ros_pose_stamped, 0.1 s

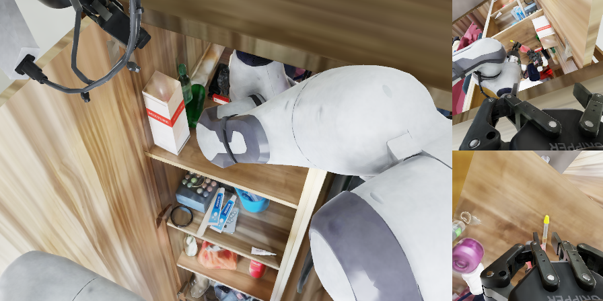R 466 85 36, 18 3 -98, -41 91 -5, 27. L 315 240 468, 49 -20 -85, 56 82 14, 88. Camera -105 6 835, 56 13 -82, 22 -98 0
right_pose: {position: {x: 0.4663, y: 0.0852, z: 0.0364}, orientation: {x: -0.210, y: 0.974, z: -0.004, w: 0.090}}
right_gripper: {position: 0.0268}
left_pose: {position: {x: 0.3155, y: 0.2396, z: 0.4680}, orientation: {x: 0.303, y: 0.913, z: -0.016, w: 0.274}}
left_gripper: {position: 0.0883}

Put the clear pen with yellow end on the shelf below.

right_pose: {position: {x: 0.4852, y: 0.0984, z: 0.0378}, orientation: {x: -0.207, y: 0.972, z: -0.010, w: 0.108}}
right_gripper: {position: 0.0261}
left_pose: {position: {x: 0.3154, y: 0.2395, z: 0.4680}, orientation: {x: 0.303, y: 0.913, z: -0.016, w: 0.274}}
left_gripper: {position: 0.0884}
